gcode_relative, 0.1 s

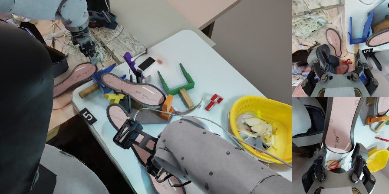R 299 -92 211, 17 32 -93, 98 -5 17, 80. L 520 304 146, 8 -5 -100, -48 -88 1, 102. Camera 16 -229 986, 46 28 -84, 52 -85 0

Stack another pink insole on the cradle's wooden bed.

T1 G91 G1 X12.1 Y13.6 Z13.5 A2.9 B-1.8 C2.1 S38.5
T2 G91 G1 X1.6 Y10.0 Z-16.0 A0.8 B-0.2 C4.7 S102.8
